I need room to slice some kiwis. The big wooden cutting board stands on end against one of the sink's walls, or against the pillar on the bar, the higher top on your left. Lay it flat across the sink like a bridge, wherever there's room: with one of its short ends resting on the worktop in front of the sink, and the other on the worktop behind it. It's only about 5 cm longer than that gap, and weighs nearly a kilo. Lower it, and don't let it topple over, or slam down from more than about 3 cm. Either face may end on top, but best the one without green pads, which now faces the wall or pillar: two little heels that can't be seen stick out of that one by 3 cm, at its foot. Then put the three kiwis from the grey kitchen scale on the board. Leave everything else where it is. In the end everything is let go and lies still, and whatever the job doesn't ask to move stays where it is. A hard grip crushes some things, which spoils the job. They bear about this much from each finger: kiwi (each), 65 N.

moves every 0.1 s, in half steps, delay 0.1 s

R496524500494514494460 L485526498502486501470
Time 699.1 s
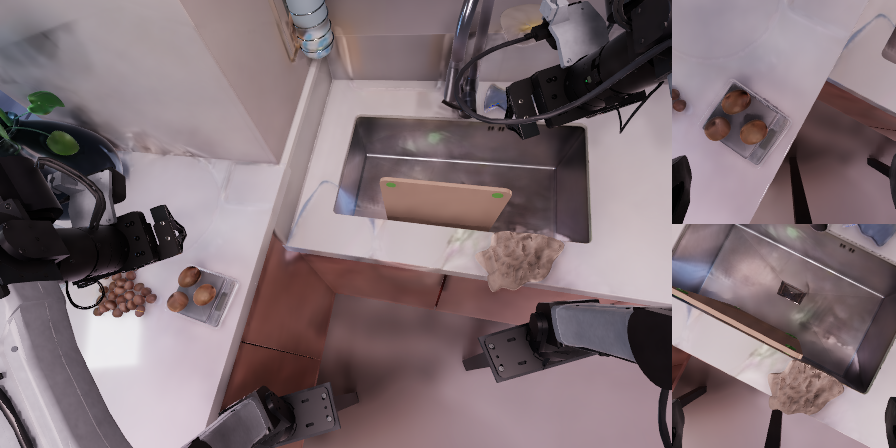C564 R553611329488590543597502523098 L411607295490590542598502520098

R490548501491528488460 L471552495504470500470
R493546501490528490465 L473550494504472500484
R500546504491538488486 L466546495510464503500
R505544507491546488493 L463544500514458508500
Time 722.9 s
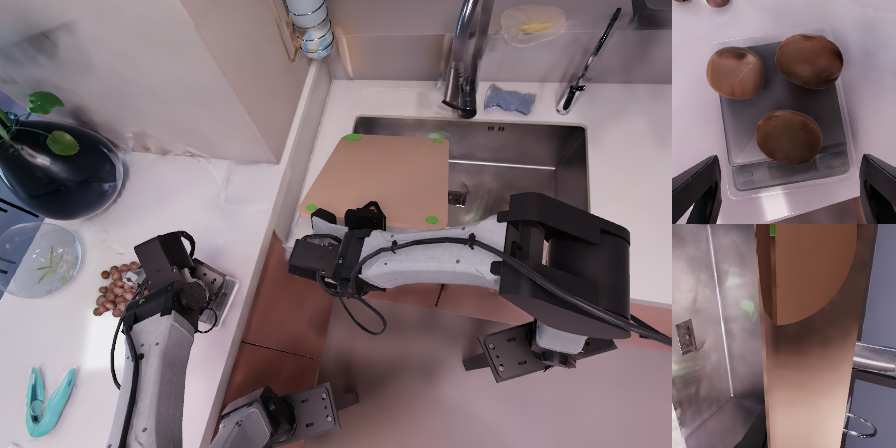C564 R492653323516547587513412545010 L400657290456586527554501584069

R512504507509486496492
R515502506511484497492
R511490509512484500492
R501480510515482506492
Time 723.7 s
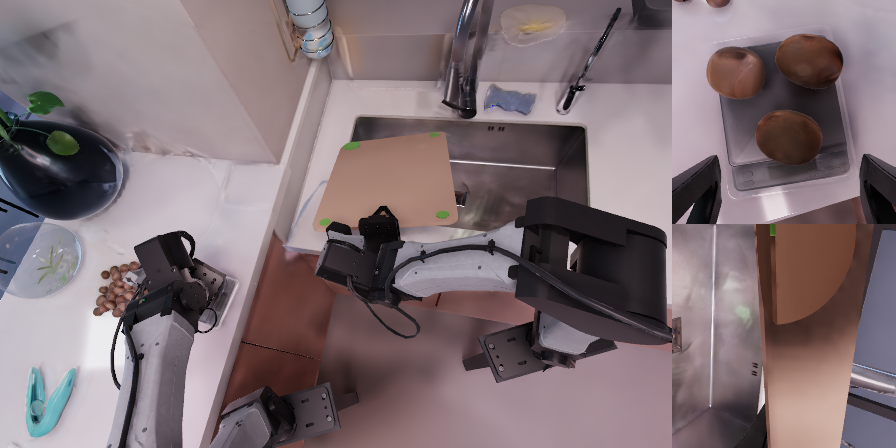C564 R496660324508544590497410544010 L400657290456586527554501584069

R485480510514486517492
R481476510516486520492
R478474511516486525492
R478472511516488525492
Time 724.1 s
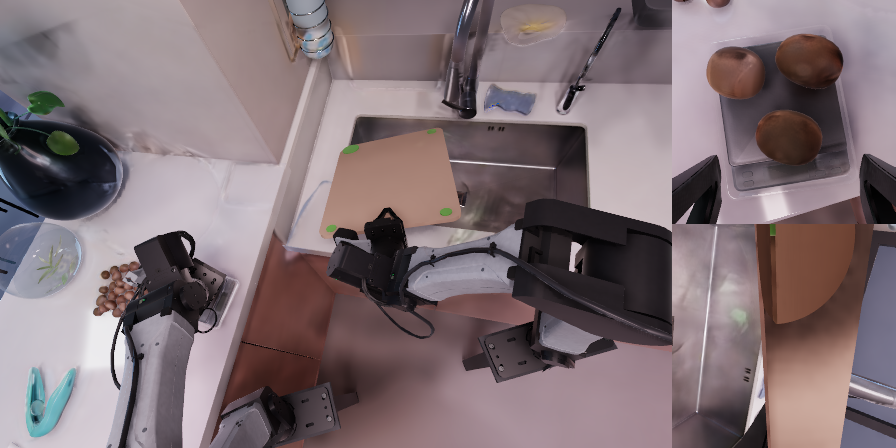C564 R498663325503542591490410542010 L400657290456586527554501584069

R476466510513490526492
R475460509512494527492
R474460506511494529492
R476462505509496528492
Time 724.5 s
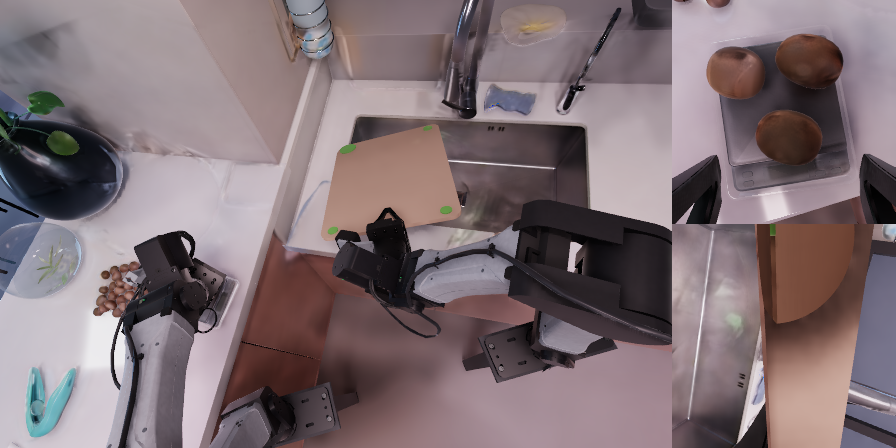C564 R498664326501540592488409540010 L400657290456586527554501584069

R479464504510496526492
R479466504509496525492
R478472506507498525492
R478478506506498522492
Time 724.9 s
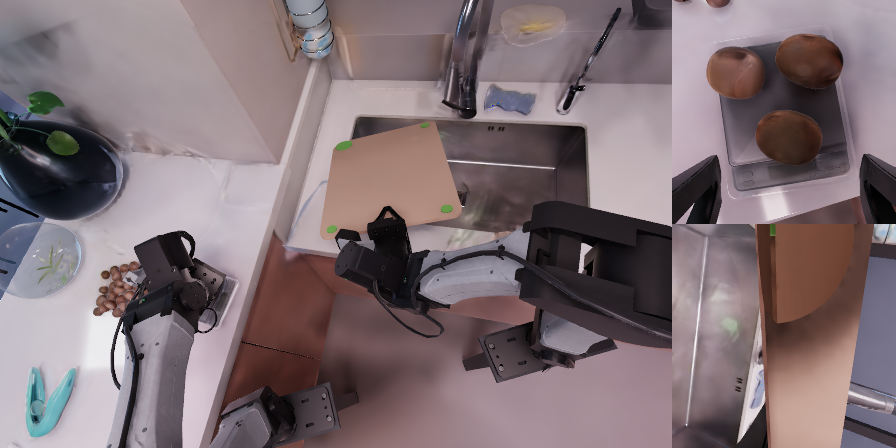C564 R498661326498538592491408538010 L400657290456586527554501584069

R479484504504498518492
R484488505504498514492
R487492502501498510492
R492494502501498507492
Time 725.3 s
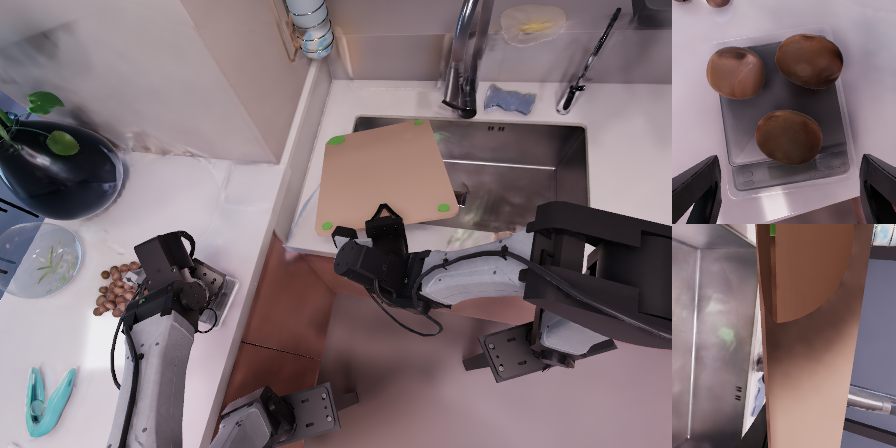C564 R496660326495536593497407536010 L400657290456586527554501584069

R495498502
hold
hold
hold
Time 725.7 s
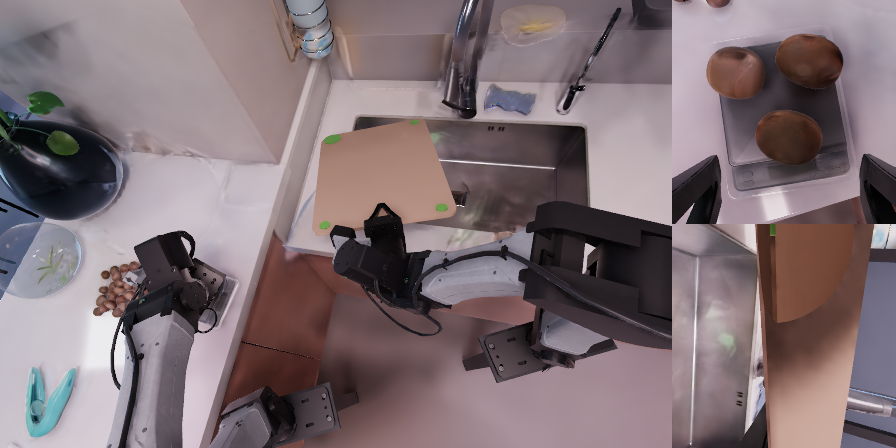C564 R495659326494536593498407536010 L400657290456586527554501584069

hold
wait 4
R494514519504504500492
R487530539507510499492
R480546555512514500492
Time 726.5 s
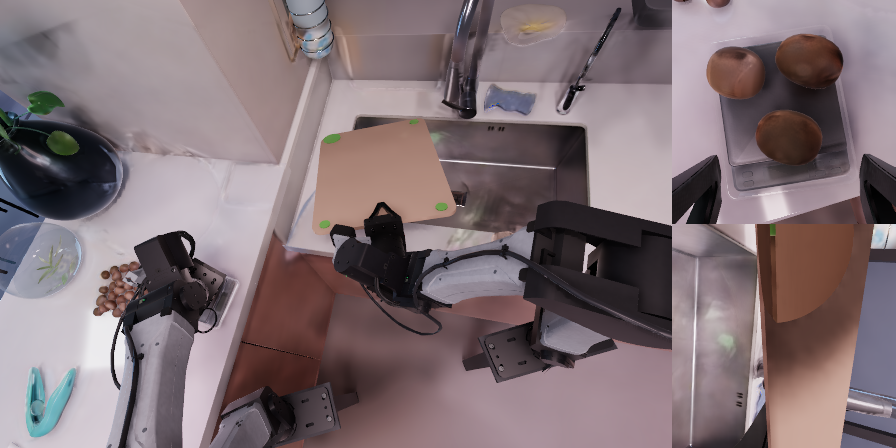C564 R495660327494535593500406535010 L400657290456586527554501584069

R476556562511516497492
R473548565515516497492
R468534565519516504492
R465524567523518508492
